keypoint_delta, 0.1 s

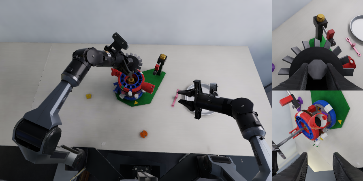R 192 627 261, -69 57 44, 16 71 -68, 35. L -34 570 404, 57 71 42, 60 0 -80, 24. Camera 871, 0 91 42, 100 0 0

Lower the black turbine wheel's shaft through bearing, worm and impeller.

R500500500499497503501504497 L500506499493500510507500491
